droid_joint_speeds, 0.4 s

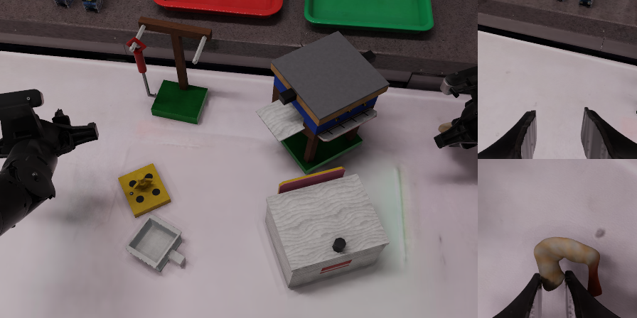R joints -7 128 -101 14 53 -42, 504 -313 56, 28 16 -95, 48 -87 0, 17. L joints 2 87 -38 -42 -19 31, 392 353 156, 82 27 -50, 31 -95 0, 34. Camera 2 15 752, 51 6 -86, 11 -99 0

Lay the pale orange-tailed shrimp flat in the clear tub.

[0.19, -0.29, 0.28, -0.01, 0.02, 0.40, 1.00, 0.00, 0.00, 0.00, 0.00, 0.00, 0.00, 0.66]
